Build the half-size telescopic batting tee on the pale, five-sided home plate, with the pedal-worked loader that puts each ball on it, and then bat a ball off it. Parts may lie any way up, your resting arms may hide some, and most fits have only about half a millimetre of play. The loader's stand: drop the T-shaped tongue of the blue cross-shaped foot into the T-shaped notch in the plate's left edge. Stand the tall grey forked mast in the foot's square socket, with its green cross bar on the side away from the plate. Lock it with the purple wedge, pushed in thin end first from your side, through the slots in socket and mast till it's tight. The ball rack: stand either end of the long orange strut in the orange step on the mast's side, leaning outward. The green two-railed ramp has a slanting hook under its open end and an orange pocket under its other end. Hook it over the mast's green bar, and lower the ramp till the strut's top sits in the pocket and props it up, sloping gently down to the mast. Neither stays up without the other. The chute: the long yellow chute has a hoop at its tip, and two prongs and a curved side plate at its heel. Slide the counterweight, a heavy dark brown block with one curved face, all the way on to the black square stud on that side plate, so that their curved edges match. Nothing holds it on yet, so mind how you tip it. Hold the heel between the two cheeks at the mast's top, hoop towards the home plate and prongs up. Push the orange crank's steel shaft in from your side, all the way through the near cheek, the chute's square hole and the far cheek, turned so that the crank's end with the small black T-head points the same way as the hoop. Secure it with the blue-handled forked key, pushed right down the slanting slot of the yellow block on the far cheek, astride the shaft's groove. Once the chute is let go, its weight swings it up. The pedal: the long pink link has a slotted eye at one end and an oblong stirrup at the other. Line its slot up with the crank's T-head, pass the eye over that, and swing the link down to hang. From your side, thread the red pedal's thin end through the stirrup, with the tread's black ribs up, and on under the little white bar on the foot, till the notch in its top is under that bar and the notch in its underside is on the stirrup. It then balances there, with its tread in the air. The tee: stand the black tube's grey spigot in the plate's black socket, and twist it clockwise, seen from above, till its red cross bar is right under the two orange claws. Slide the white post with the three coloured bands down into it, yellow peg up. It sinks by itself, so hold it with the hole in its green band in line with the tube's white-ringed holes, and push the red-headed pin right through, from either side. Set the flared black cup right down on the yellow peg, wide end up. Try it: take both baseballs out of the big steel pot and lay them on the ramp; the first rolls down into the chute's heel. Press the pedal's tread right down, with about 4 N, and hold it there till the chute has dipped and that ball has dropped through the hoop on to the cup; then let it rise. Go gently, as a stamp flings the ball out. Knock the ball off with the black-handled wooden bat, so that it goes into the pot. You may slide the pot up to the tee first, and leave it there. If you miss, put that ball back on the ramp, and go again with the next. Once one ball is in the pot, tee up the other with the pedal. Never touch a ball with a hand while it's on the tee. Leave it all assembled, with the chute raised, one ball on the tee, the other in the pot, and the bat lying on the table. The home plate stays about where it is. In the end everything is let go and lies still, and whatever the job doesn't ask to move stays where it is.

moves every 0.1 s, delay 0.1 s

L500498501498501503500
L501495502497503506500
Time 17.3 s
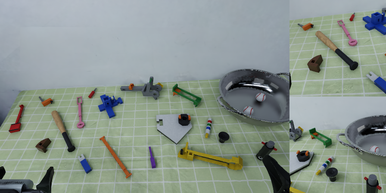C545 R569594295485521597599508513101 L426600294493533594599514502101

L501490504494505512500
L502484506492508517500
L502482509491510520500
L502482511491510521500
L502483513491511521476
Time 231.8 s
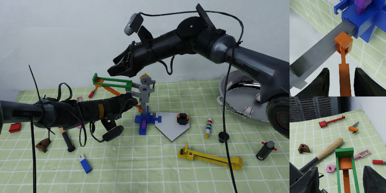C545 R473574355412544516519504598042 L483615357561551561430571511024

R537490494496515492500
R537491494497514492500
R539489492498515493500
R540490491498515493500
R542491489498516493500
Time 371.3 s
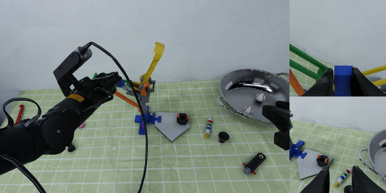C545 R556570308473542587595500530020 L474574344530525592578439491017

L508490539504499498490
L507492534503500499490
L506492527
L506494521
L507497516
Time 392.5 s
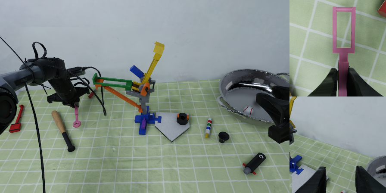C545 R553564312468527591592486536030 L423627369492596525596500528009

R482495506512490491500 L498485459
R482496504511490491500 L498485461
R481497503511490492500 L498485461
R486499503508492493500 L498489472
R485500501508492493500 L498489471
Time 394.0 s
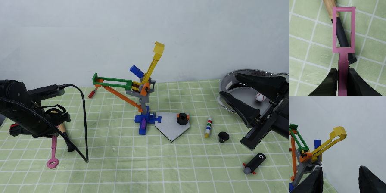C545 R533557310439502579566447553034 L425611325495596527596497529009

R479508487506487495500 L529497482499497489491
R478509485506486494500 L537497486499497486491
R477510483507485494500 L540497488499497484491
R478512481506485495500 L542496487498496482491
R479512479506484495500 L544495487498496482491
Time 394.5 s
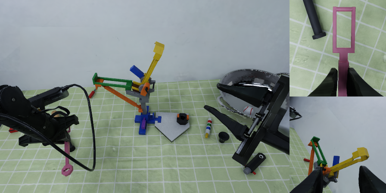C545 R524558304425499566552437558034 L438609319511595528593480532009

R480512479505485495500 L541494487498497483491
R481513476505484496500 L541492486497497483491
R481514474504483496500 L541490485497496482491
R483514474504484496500 L538491486497497483491
R484514472503483497500 L539489484496497483491
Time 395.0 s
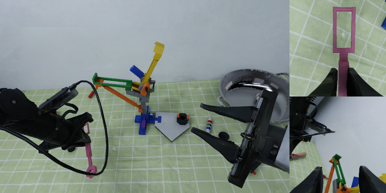C545 R516560295412498548535429561034 L455605315532590528584459536009

R485515470503482497500 L540487483496497482491
R487515472502483497500 L536488484496497483491
R491513476501486498500 L536486483495497482491
R493512480501489498500 L537484482494497481491
R496510485500492499500 L532485484495498484491
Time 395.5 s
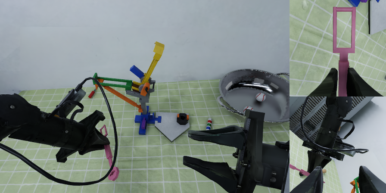C545 R511564284404499527518425563034 L470600310551581527570442542009

R497508491499495499500 L532483482494498483491
R499507496498497499500 L533481481493498482491
R499506499 L529483482494498484491
R499506499 L529480481493498483491
R500505500 L530477479493498481491
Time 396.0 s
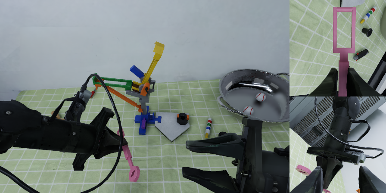C545 R510565281402500521514423563034 L482593304568569526553430548009

R500505501 L525481483493499484491
R500504500 L524478482493499483491
R500503500 L524477481492499482491
L521479482493500484491
L518480483493500486491
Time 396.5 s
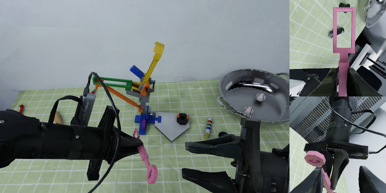C545 R510566281402500521514425564034 L491585299580555524536424555009

L515482485493500488491
L513483485493500489491
L511486487494500490491
L509489489495501491491
L506493492497501494491
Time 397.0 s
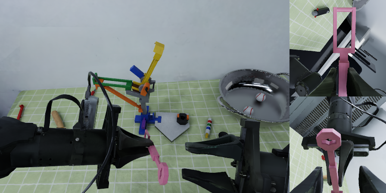C545 R510566281402500521514425565034 L497577294588542522521424561009

L505493493497501495491
L505493491498502495491
L506492491497502495491
L506492491497502495491
L506492491497502495491
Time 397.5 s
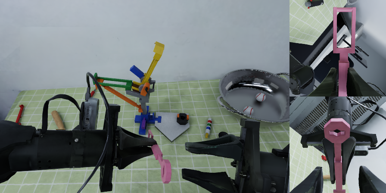C545 R510566281402500521514425565034 L499575293590537522515425564009

L504494492498502496491
L503497494498502497491
L502498494
L502499494
L502499495
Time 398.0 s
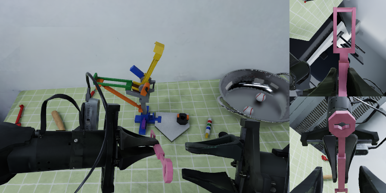C545 R510566281402500521514425565034 L499573292592534521513425565009

L502499495
L502499496
L501500497
hold
hold
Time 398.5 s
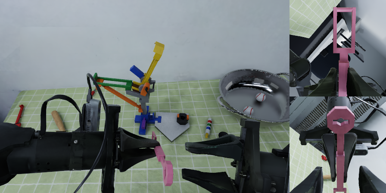C545 R510566281402500521514425565034 L500573291592533520513426566009

hold
hold
R492501503499500501488
R486501504499500501488
R488500505499501501494
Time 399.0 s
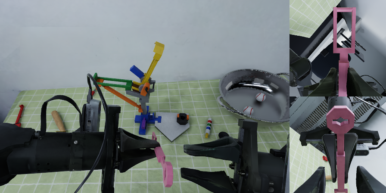C545 R509567280402500520513426566026 L500573291592533519513426565009

R488498507
R488496507
R487496507
R489496507
R490497506
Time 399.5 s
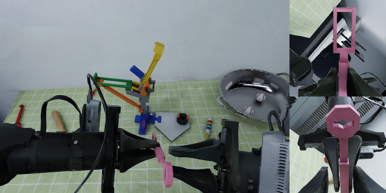C545 R504567282402500520513427567023 L500573291592533519513426565009

R493497505
R493497505
R492496505
R492496505
R495496504
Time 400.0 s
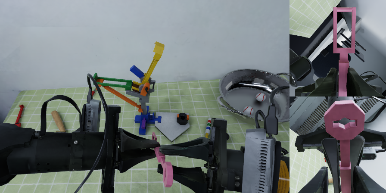C545 R501568283402501520513428568023 L500573291592533519513426565009

R498496503
R499496503
R499496503
R499496503
R499497502
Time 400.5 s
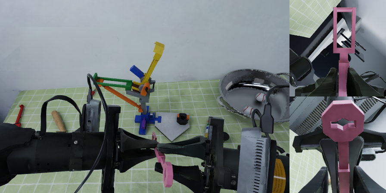C545 R500568283402501521514427567023 L500573291592533519513426565009

R499498501
hold
hold
hold
R500500500500500500478
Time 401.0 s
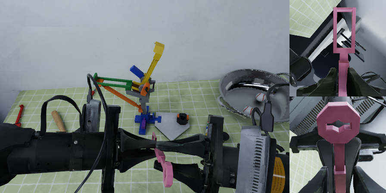C545 R500567284402501521514427566023 L500573291592533519513426565009

R500500500500500500478
R500500500500500500491
R500499500499500500492
R500499500499500500492
R501499501
R501500501
R500499500
hold
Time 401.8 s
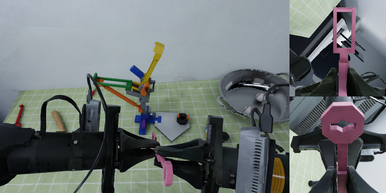C545 R500567283402501521514426566010 L500573291592533520513426566009

L500500500500500501514
L500500500501500501512
L500499500501500500509
hold
L499499502
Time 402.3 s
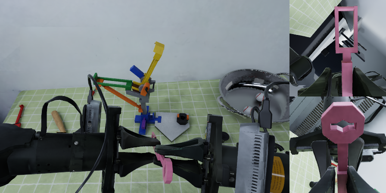C545 R499567284402501521514428568009 L500573290592533519514426566020

L500499502
hold
hold
hold
hold
hold
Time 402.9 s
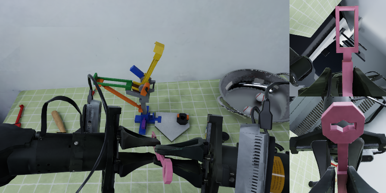C545 R499567284402501521514427567009 L500573290592533519514425565020

hold
hold
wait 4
R503498496499500502492 L494498499
R507496492499501504492 L489496498
R513492486497501508492 L480493494
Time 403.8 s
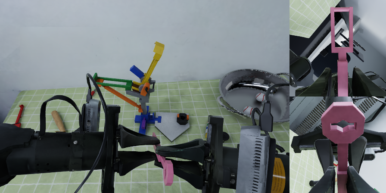C545 R500567283402501521514427567010 L499572291592533520512425565020

R518487482495502511492 L473492490499502501500
R521484480493502514492 L476493486503502503500
R523483480491502515492 L481494484506502504500
R522484484490502516492 L487495486510501506500
R521485487489502517492 L489496488512500506500
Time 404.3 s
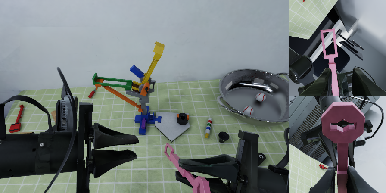C545 R508564276404490525526434571010 L490568288592532523513420559020

R520485490488502517492 L490497490513500507500
R520484493488502517492 L489498493514499507500
R520483498487501517492 L489499495515498508500
R520484501486501517492 L489499496515498508500
R519481504485501519492 L488501497515497508500
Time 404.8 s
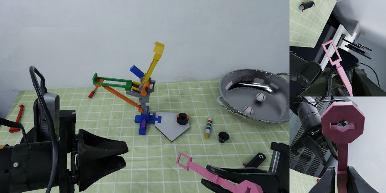C545 R516559272408474531540452578010 L487564284589534530520411542020

R518480508484502519492 L488501498515497508500
R516478513483502520492 L487503499514496509540
R515478517482502520492 L486504501514496510540
R513477521482502520492 L485505502514496510524
R510476524482502519492 L485506503514496511505
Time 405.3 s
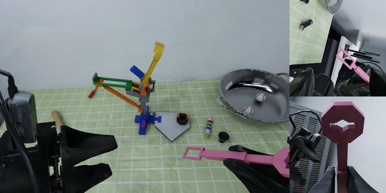C545 R522553276417461540550478583010 L483562282586534539526406524054

R505475528482501518492 L484507505515495512500
R501476531481501518492 L482507507515494513500
R497478533481501518492 L480508509516493514500
R494480536481502517492 L479508510516494516500
R490482539481503517492 L477510514516493517500
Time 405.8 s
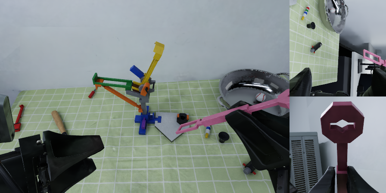C545 R524544288429455554554515583010 L476563284577536554540409503059

R487484541481503517492 L476511516516493519500
R483488541481504516492 L474511519515492520500
R481492541481504516492 L474511520514492520500
R485496529486503511492 L480510516509494515500
R483500528487503511492 L481510516508495515500
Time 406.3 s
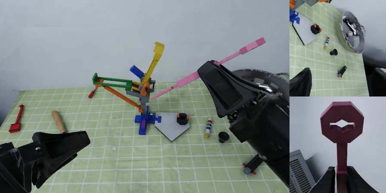C545 R518540304441458569552547572010 L468565289562540567561422489059

R479503530486503511492 L480510517508495517500
R481502525488503510492 L482510515507496515500
R480506526488503510492 L479511518507495517500
R477509527487504510492 L477513521508495519500
R474513527487504511492 L474514524509495523500
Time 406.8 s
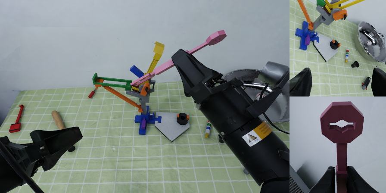C545 R510542315450465579548565559010 L461567294551542575576437484059

R475515525487505510492 L472513524509495524500
R477516522488505509492 L472511523509495525500
R478517520489505509492 L473509522509496525500
R478519518490505509492 L475506521509497525500
R478521516490505508492 L477504519509499524500
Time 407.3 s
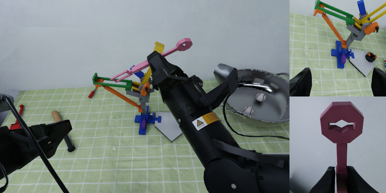C545 R500550325459475587543580543010 L451570303533545583592466482059

R479522515490505508492 L480500517510500524500
R480523513490505508492 L480498515511500524500
R481525512490505508492 L483497512510499520500
R481526510491505507492 L487497509508499516500
R482527508491505507492 L492499506504499509500
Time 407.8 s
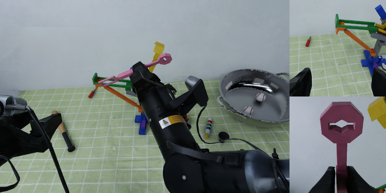C545 R492560331467485593537589528010 L444569308521540589598498479059

R482528507491505507492 L496501504501499504500
R484529506491506507492 L498503503
R485530504491506507492 L499503503
R486531502491506507492 L499503503
R487532501491507507492 L499502502
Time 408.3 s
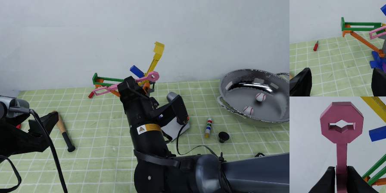C545 R486572334475495597531594513010 L443568309518539590598504479059

R488532500491507507492 L499502502
R489532498491507507492 L499502501
R491530500492506506492
R493527502493506505492
R497519509496504504492
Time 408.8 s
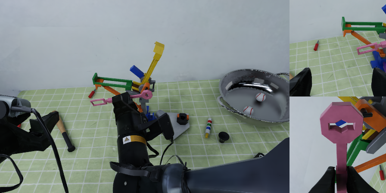C545 R482585335484506598523597498010 L443569309518539590598504479059

R499511513498503502492
R499506515
R499504513
R497503510
R496502508
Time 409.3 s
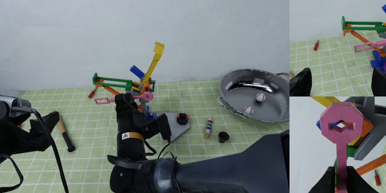C545 R483589339488508599520598494010 L443569309518540590598504479059

R495501509
R495501509
R495501506
R495501505
R495501506
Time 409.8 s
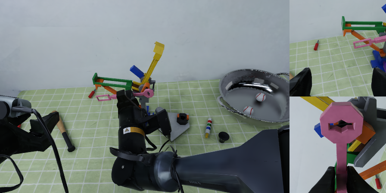C545 R483589342488509599520598494010 L443569309518540590598504479059

R495501505
R495501503
R494501501
R494501500
R495501500
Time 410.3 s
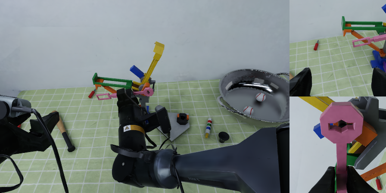C545 R483590344488509599520598494010 L443569309518540590598504479059

R497501500
hold
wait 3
R498501499
R497502499
R497501499
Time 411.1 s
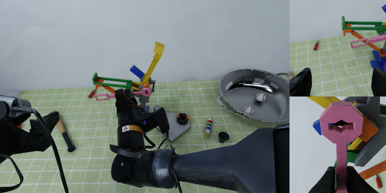C545 R482590344487508599521598495010 L443569309518540590598504479059

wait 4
R501501500
hold
R501502501
R501501501
R501501502
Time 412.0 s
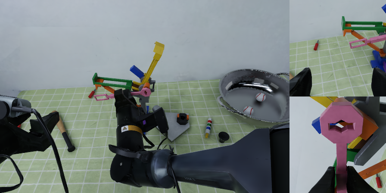C545 R481590344487508599521598495010 L443569309518540590598504479059

R501500503
R501500503
R500500503
R501500504
R501500505
R501500506
R501500506
R501500506
R501500506
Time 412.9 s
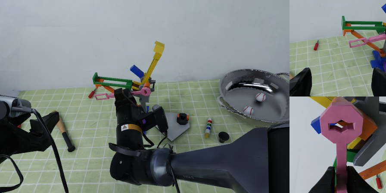C545 R481591345487508599520598494010 L443569309518540590598504479059

R501500506
R500500500
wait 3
R501499500
hold
R501499499
R502499499
R502498499
R501498500
R501498500
R501498500
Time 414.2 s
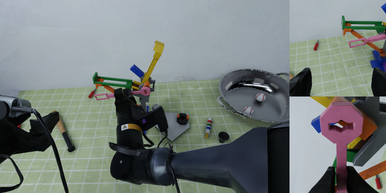C545 R481591345487508599521598494010 L443569309518540590598504479059

R501498500
R501498500
R501498500
R501498500
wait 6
R501500500
R502500500
R502499501
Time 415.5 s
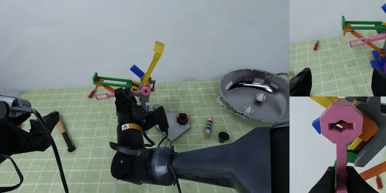C545 R481590345487508599521598494010 L443569309518540590598504479059

R501499501
R500499502
R500499502
R500499503
R500500503
R500500502
R500500502
R500500503
R500500502
R500500502
R500500502
R500500502
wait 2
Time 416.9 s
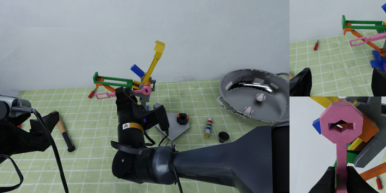C545 R482590346487508599521598494010 L443569309518540590598504479059

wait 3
R500502499500500499492
R500502498500500497492
R501504497499500494492
R501505497499500491492
R501506497499500490492
R502506497498500490492
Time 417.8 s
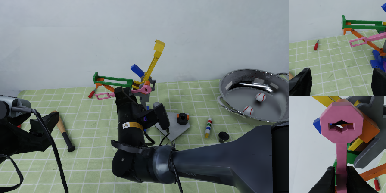C545 R482590346487509599525597495010 L443569309518540590598504479059

R502505497498500493492
R502504497499500496492
R502503497
R502502497
R502502498
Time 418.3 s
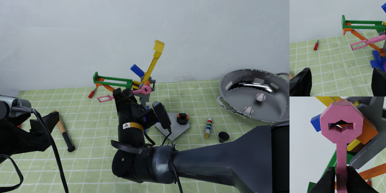C545 R482591346487511599531595494010 L443569309518540590598504479059

R501501498
R501501497
R501501497
R500500498
R500499498
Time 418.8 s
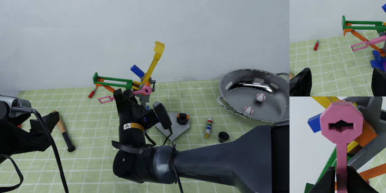C545 R482592346487511598532594493010 L443569309518540590598504479059

R500498498
R501498499
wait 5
R500499501
R500499503
R500499504
R500499505
R499499505
R499499506
R499499506
R499500507
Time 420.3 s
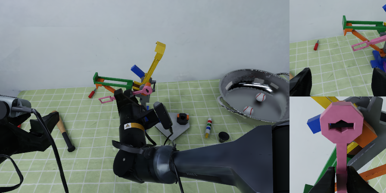C545 R483592346488512599532594493010 L443569309518540590598504479059

R499500506
R498500505
R498501505
R498501505
R498501505
R498501504
